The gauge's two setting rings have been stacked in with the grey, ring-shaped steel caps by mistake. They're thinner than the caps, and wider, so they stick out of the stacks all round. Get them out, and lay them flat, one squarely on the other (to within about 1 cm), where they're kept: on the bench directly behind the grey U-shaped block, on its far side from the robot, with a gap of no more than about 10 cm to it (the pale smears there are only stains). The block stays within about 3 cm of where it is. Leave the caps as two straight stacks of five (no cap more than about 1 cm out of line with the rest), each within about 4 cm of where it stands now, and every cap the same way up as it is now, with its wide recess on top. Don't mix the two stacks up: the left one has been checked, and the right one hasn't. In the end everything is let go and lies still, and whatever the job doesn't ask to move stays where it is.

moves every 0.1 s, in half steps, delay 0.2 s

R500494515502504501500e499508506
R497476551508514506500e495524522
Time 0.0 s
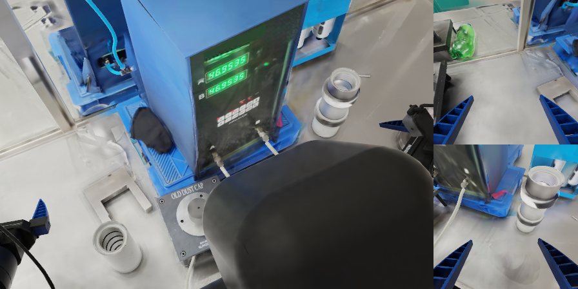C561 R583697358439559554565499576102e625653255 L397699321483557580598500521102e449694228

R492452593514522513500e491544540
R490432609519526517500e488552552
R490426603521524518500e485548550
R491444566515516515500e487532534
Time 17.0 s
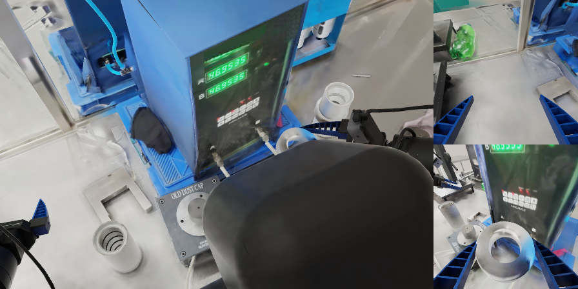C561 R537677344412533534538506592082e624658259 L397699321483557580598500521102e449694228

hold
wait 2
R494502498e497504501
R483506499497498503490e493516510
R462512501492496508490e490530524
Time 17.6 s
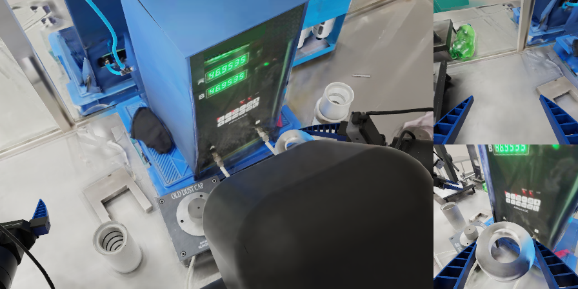C561 R537677343412533534538506592082e624659259 L397699321483557580598500521102e449694228

R445518502490492509490e483544539
R425520498489490510490e474554550
R405518493486486511490e467560562
R386516485484482511490e457562573
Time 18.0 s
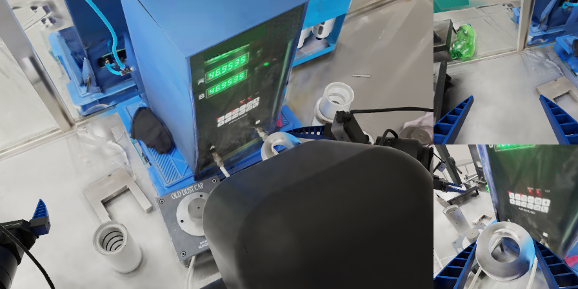C561 R528680343410532530535513593082e621665264 L397699321483557580598500521102e449694228

R373514477488480508490e448560584
R358510464489476506490e439554591
R351506450490472502490e430548600
R352502440494470498490e421538605
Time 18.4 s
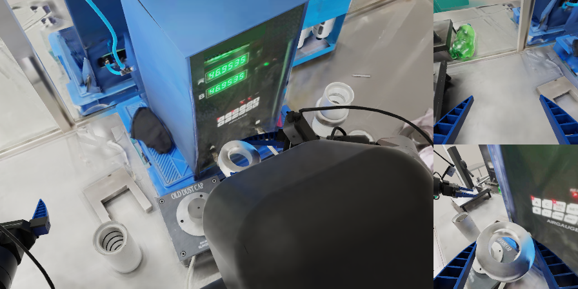C561 R506684341406529517524524594082e612677279 L397699321483557580598500521102e449694228

R356500431501470494490e416526603
R365500424507472490490e412512601
R377500418512474488490e410500596
R392502418516476487490e411490588
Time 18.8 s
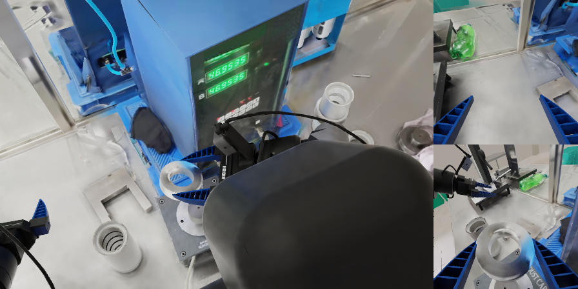C561 R477686330406534499508527596082e596683299 L397699321483557580598500521102e449694228

R408504425518478488490e415480579
R424508434520482489490e422474569
R437508444524486491490e429470558
R452508455524488491490e438470547
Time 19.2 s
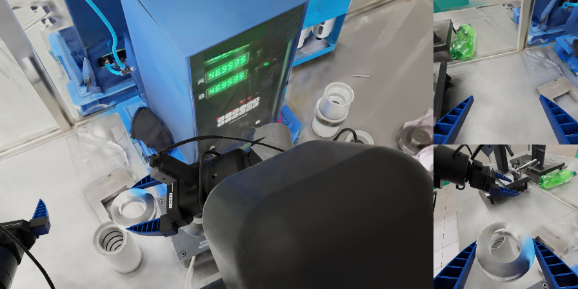C561 R456687315410543489496516599082e580681316 L397699321483557580598500521102e449694228

R464508467520490494490e449474537
R474506480515494496490e465478526
R483504488510498498490e478486515
R493500497e491494507
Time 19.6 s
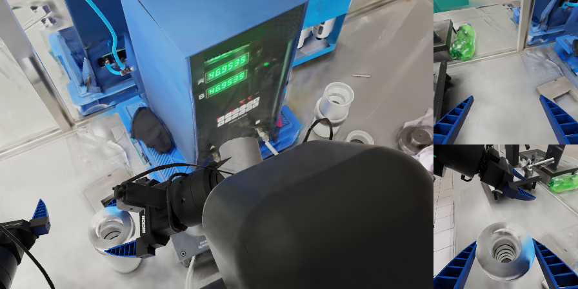C561 R448689307414549489490504599082e569677325 L397699321483557580598500521102e449694228

hold
hold
hold
hold
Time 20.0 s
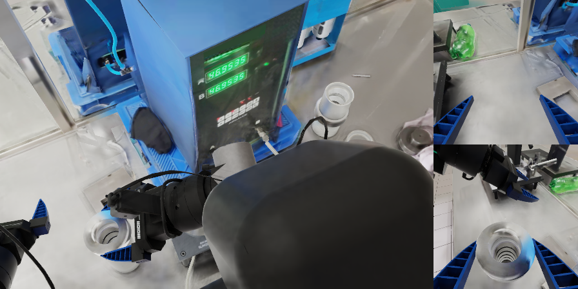C561 R446690306414550490489500599082e567675327 L397699321483557580598500521102e449694228

R499512502
R500524500
R501532498
R500524500
R500518500
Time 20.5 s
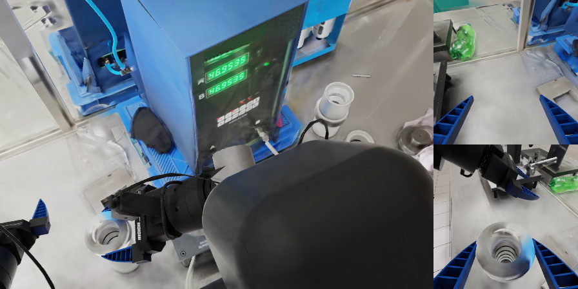C561 R446692306414550491489500599082e567675326 L397699321483557580598500521102e449694228

R500512500
R500512500
R500508500499500502522
R500504500500500500522
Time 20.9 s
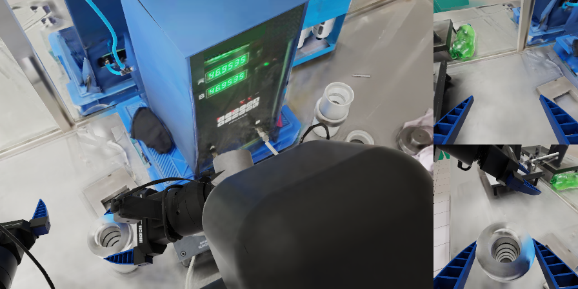C561 R446696306414551491489500599082e568677325 L397699321483557580598500521102e449694228

R502506501501500498517
R504508502
R502508501
R502508501
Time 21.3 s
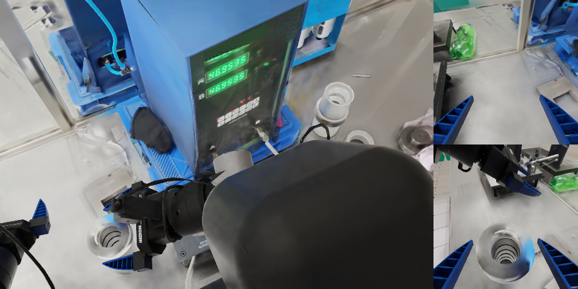C561 R445696306414549491489500599101e569677325 L397699321483557580598500521102e449694228

R502506501
R510496502
R517486501
R519476502
R519476502
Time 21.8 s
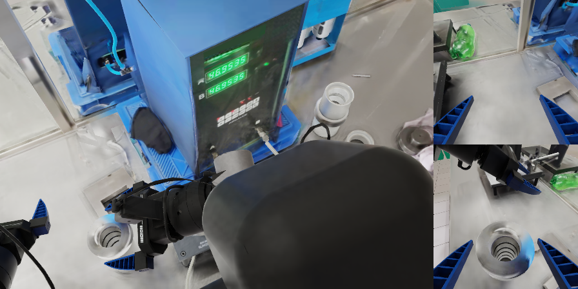C561 R447695306414550491489499599101e569677325 L397699321483557580598500521102e449694228

R518476504
R518474504
R520474504
R518474504
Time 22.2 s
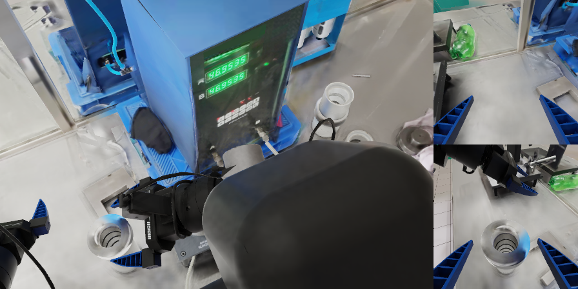C561 R451691306414550491489500599101e572675327 L397699321483557580598500521102e449694228

R510484502
R504492502
hold
hold
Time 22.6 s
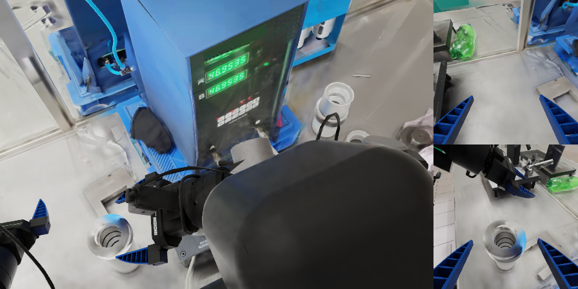C561 R453687307414550491489499599101e573673328 L397699321483557580598500521102e449694228

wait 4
R502498501497500501500e503502497
R508494508490504502500e514510489
R516486518482510505500e528518475
R527480529474514509500e540524463
R538478543472518510500e552528451
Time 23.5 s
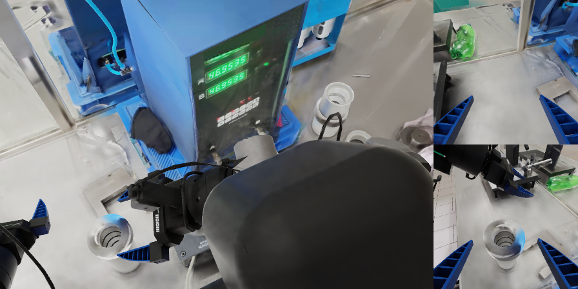C561 R455686308413549490491504600101e576675326 L397699321483557580598500521102e449694228

R551478559469524511500e561528439
R564480567467528512500e569526427
R580484576468532512500e575520417
R596490581471534511500e577512409
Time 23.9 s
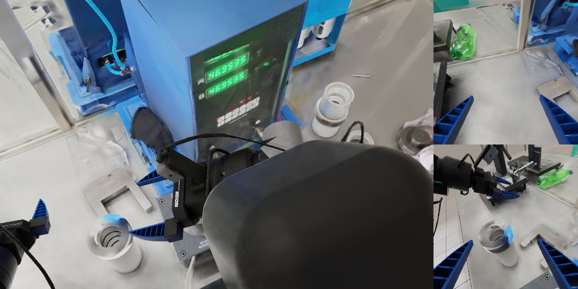C561 R463681317409541492503525597101e586680316 L397699321483557580598500521102e449694228

R610496578474536510500e577502403
R616500575477538507500e574492401
R620504565481536503500e568482405
R619504552487532501500e561474409
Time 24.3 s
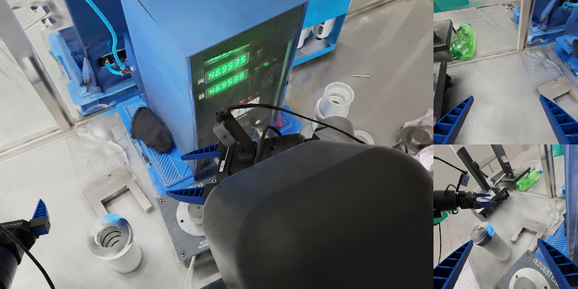C561 R483679332406533507522545587101e601681298 L397699321483557580598500521102e449694228

R614504543492528499500e553468414
R602504531493524497500e544468425
R582502523495522496500e533468438
R560500513498516495500e524474454
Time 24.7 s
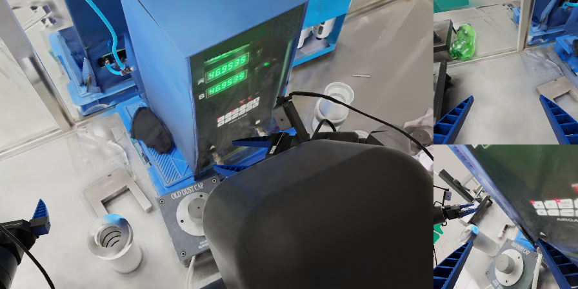C561 R503679340408533521536552577101e612677283 L397699321483557580598500521102e449694228

R537500505499508497500e514484473
R516502503e506492487
R506502502
hold
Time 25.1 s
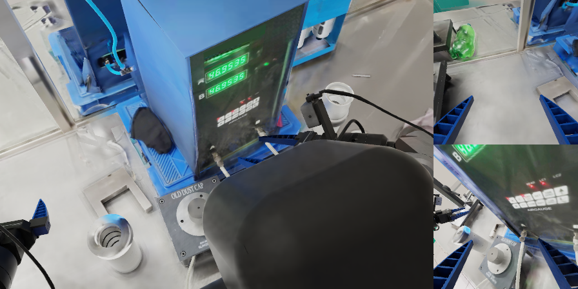C561 R516679343412536530546553571101e617672273 L397699321483557580598500521102e449694228

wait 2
R505506504499502497500e500500500
R512520512499506493500e502498501
R525538522498510484500e505496504
R539556530495514476500e505494509
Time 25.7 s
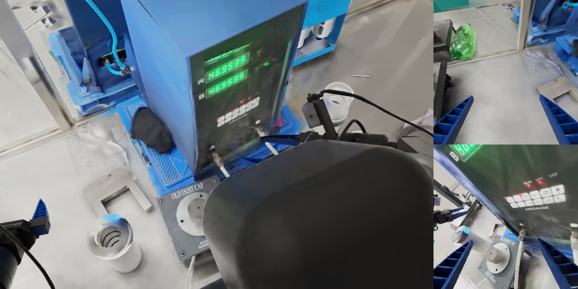C561 R516679344412536531547553571101e617672273 L397699321483557580598500521102e449694228

R554566541496518470500e506494511
R568568549497524466500e508494512
R582564557498530464500e508492512
R594556560500532465500e510492513
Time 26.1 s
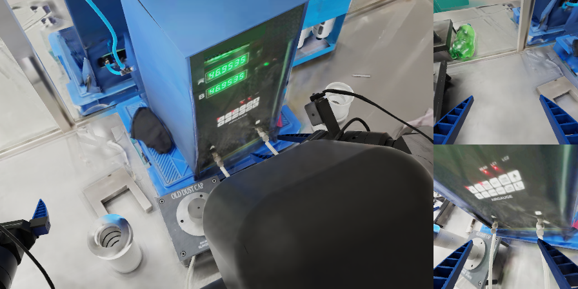C561 R527691352426553541565543562101e618671275 L397699321483557580598500521102e449694228

R603544564502534466500e510490513
R609534565505538469500e510490513
R608518562508538471500e508492512
R604508552509536475500e506492511
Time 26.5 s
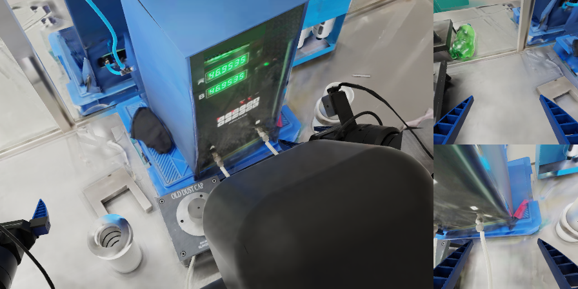C561 R548702366454568558588523542101e620669277 L397699321483557580598500521102e449694228

R591494546511534481500e506492511
R578490536510528482500e504494511
R556490527507520488500e503496508
R530494515505512493500e502498505
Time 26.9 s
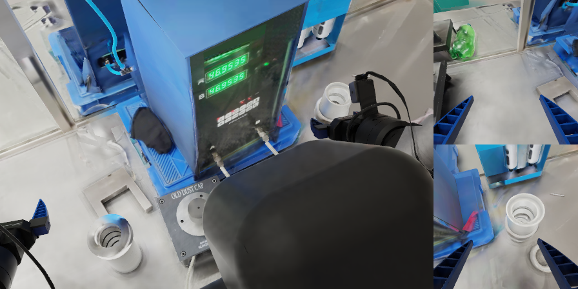C561 R569702377484568571598504518101e622667279 L397699321483557580598500521102e449694228

R511500505e501498503
hold
hold
hold
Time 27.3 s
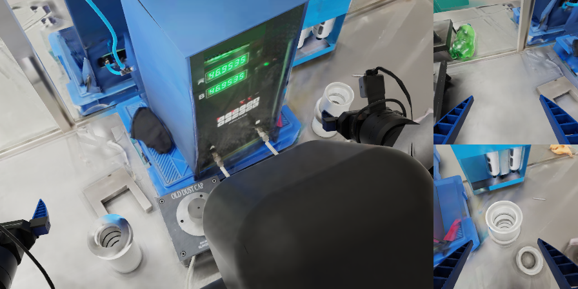C561 R575701380492566574599500511101e622667280 L397699321483557580598500521102e449694228

hold
R499510508
R499518517
R496520520
R495520522
R495520522e500498520
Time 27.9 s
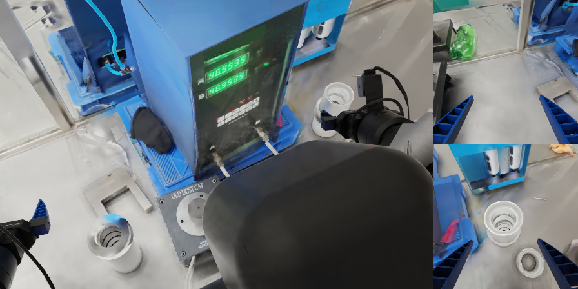C561 R575703382492567574599499511101e622667282 L397699321483557580598500521102e449694228

R496516518e503494519
R496516518
R495518522
R495518522
